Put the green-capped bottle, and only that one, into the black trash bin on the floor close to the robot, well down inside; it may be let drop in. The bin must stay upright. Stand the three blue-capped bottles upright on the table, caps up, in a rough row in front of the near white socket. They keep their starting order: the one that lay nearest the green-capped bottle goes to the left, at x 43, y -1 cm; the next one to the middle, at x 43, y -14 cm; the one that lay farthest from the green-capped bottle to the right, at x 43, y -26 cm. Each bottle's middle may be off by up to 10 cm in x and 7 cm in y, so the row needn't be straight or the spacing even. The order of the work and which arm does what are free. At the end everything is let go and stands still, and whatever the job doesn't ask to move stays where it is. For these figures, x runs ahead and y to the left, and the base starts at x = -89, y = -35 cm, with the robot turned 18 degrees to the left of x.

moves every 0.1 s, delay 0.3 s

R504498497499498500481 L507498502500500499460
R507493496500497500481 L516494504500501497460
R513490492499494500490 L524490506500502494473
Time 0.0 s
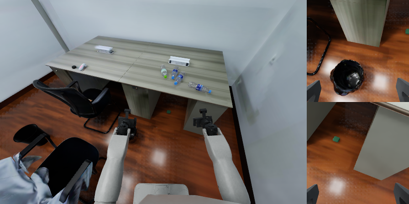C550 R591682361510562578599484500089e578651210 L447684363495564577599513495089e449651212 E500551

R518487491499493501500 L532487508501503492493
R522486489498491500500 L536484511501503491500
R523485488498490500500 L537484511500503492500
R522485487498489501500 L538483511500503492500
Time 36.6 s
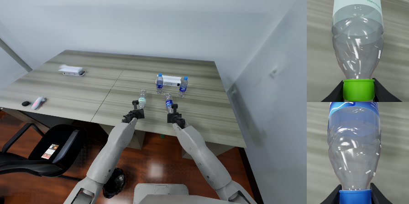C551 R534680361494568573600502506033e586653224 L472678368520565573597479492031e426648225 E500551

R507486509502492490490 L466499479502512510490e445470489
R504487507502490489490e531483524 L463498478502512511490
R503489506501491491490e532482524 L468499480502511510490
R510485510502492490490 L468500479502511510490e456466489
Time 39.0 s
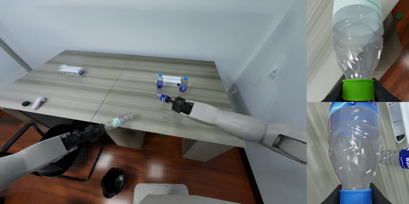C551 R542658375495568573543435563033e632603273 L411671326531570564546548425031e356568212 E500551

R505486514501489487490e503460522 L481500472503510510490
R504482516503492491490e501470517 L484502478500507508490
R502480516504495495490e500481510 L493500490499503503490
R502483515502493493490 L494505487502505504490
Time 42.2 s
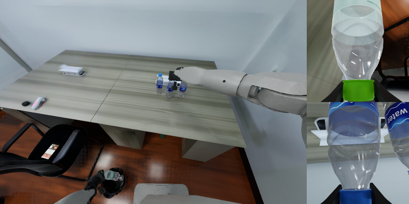C551 R538635425496568574401489504032e607568304 L396745270488580559417524450031e373608192 E500551

R497509499499497497490e496517497 L505510496500501504490
R495504500500497498490e498521495 L502509496499501506490
R499508498500498499490 L502509497499501506490
R501516495499498498490 L503508498499501505490
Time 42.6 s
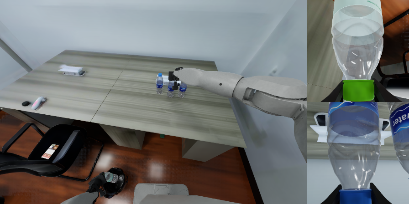C551 R538637427496568574400497498032e605573304 L396750268481579558414515452031e376612192 E500551

R501511497 L503507498500501504490
R500504500500499499490e498516496 L502505499
R501502501e498518495 L502505498499501504490
R501509498 L501506498498501507490
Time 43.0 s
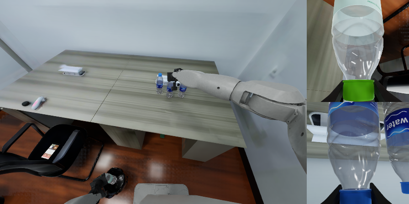C551 R536640426495568574400498494032e604578303 L396754266476579557412507454031e378615192 E500551

R502516495 L503504500499501504490
R501509497 L505502501
R501502499 L502501500
hold
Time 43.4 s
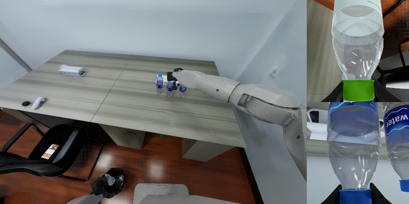C551 R536639427494567574400499493032e604582302 L395755265471577556411500455031e380617193 E500551

hold
hold
R500500500499500499540 L501500499500500500540
R500500500499500499540 L501500499500500500540
R500500501500500500536 L501500499500500500537
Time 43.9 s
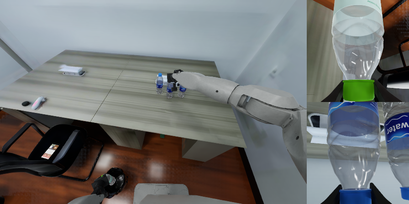C551 R536641426494567574400499493032e604583301 L396756265471577556411500455031e381618193 E500551

R501499501501501500516 L500500500500500500516
R500500500
hold
hold
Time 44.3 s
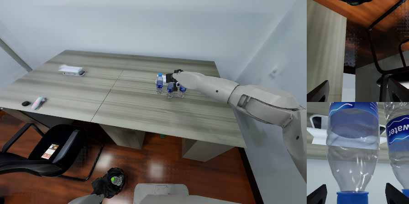C551 R537641426495568573400500493070e604583301 L396756265471577556411500455070e381618193 E500551

hold
R501495495 L502495496
R501490490 L504489492
R499482480 L507479485
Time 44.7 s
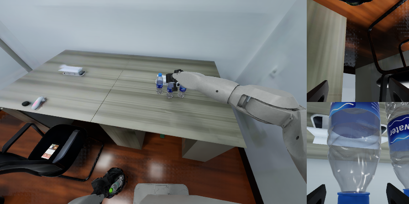C551 R537641426496568573400500494071e604582301 L396756265471577556411500455071e380618193 E500551

R505474476 L508473477
R507470475 L508471474
R507470475e527496489 L508471475
R505477479e521498490 L507476481
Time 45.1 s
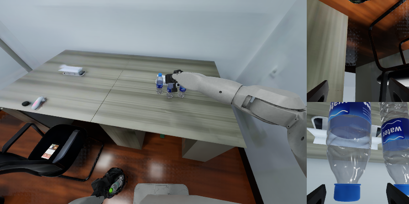C551 R535638420496568573400501493071e608582300 L399750263471577557411501455071e378614192 E500551

R503485483 L505482485
R504498490 L502490492
R502500497 L500497496
hold
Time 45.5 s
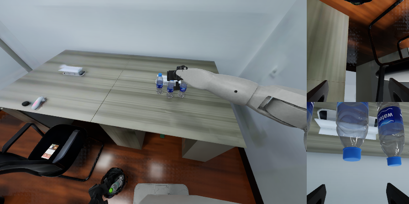C551 R537625413495566575400499494071e617579297 L403741255472577557411501455071e372606190 E500551

hold
hold
hold
hold
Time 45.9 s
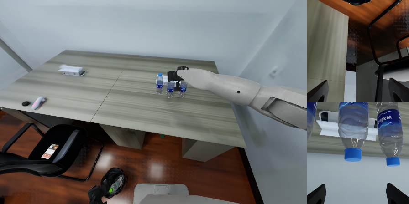C551 R537625410495567574400500494071e619579296 L403739253472577557411500455071e371604190 E500551

hold
hold
hold
hold
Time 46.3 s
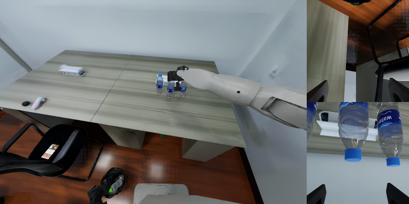C551 R537625410495567574400500494071e619579296 L403739253472577557411500455071e371604190 E500551

hold
hold
hold
hold
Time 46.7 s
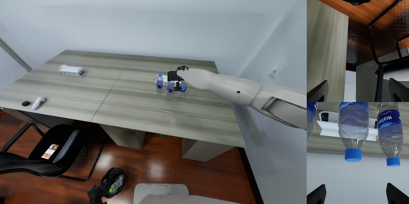C551 R537625410495567574400500494071e619579296 L403739253472577557411500455071e371604190 E500551

done
